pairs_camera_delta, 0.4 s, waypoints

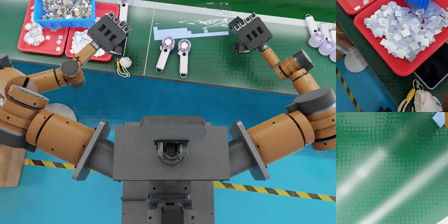R 364 -391 1456, -4 2 100, -4 100 -2, 81, tips -96 -69 153, -125 -151 153, -101 -171 151, -37 -90 43, -19 -109 35. L -235 -341 1358, -9 16 98, 8 -98 17, 63, tips -95 71 152, -112 136 153, -88 155 151, -37 90 42, -19 109 35. Camera 1358, 1 -23 -97

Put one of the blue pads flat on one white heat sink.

R: position x=+0 y=-4 z=+1 rotation rx=+0.1 ry=+0.2 rz=+0.9 grip=-1 thumb thumb_x=+0 thumb_y=+0 thumb_z=+0 middle middle_x=+0 middle_y=+0 middle_z=+0 ring ring_x=+0 ring_y=+0 ring_z=+0 little little_x=+0 little_y=+0 little_z=-1 | L: position x=+0 y=+0 z=+0 rotation rx=+0.0 ry=-0.1 rz=+0.0 grip=-1 thumb thumb_x=+1 thumb_y=+1 thumb_z=-1 index index_x=+0 index_y=+0 index_z=+0 middle middle_x=+0 middle_y=+0 middle_z=+0 ring ring_x=+0 ring_y=+0 ring_z=+0 little little_x=+0 little_y=+0 little_z=+0
